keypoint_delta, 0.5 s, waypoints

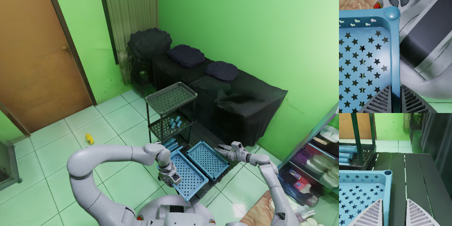R 386 1095 708, -57 53 63, 74 0 67, 34. L 44 1038 412, 21 98 -6, -75 12 -65, 12. Camera 1187, 2 72 70, 100 -2 0

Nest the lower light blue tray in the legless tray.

R528480504495500496501500502 L519503516521497517503498501
